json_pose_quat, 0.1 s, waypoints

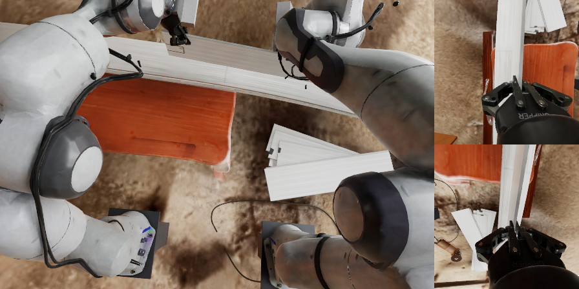R 620 -229 273, 17 7 -98, 98 -3 17, 9. L 655 126 278, 16 -27 -95, -98 5 -18, 9. Camera 90 -23 948, 28 2 -96, 8 -100 0
{"right": {"position": [0.620, -0.229, 0.273], "rotation": [0.034, 0.714, 0.694, 0.087], "gripper": 0.009}, "left": {"position": [0.655, 0.126, 0.278], "rotation": [0.036, 0.671, -0.724, 0.156], "gripper": 0.009}}

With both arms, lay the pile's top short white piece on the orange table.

{"right": {"position": [0.647, -0.136, 0.278], "rotation": [0.035, 0.719, 0.688, 0.092], "gripper": 0.000}, "left": {"position": [0.669, 0.219, 0.275], "rotation": [0.040, 0.670, -0.726, 0.151], "gripper": 0.000}}
